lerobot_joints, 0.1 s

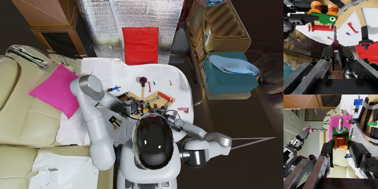R joints -45 41 -37 85 122 -12 -39, 420 -27 198, 50 86 -1, 0 0 -100, 30. L joints -60 -76 129 -122 48 25 15, 453 11 274, 53 -48 -70, 59 80 -10, 11. Camera -80 34 1396, 47 -1 -88, -2 -100 -1
{"right_j1.pos": -44.9, "right_j2.pos": 40.8, "right_j3.pos": -36.8, "right_j4.pos": 85.3, "right_j5.pos": 121.6, "right_j6.pos": -12.0, "right_j7.pos": -39.2, "right_grip.pos": 30, "left_j1.pos": -59.5, "left_j2.pos": -76.1, "left_j3.pos": 129.2, "left_j4.pos": -122.2, "left_j5.pos": 48.0, "left_j6.pos": 25.2, "left_j7.pos": 14.9, "left_grip.pos": 11}

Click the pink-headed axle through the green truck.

{"right_j1.pos": -44.9, "right_j2.pos": 40.8, "right_j3.pos": -36.8, "right_j4.pos": 85.3, "right_j5.pos": 121.6, "right_j6.pos": -12.0, "right_j7.pos": -39.2, "right_grip.pos": 0, "left_j1.pos": -58.9, "left_j2.pos": -73.7, "left_j3.pos": 127.6, "left_j4.pos": -123.1, "left_j5.pos": 54.3, "left_j6.pos": 22.0, "left_j7.pos": 18.8, "left_grip.pos": 0}
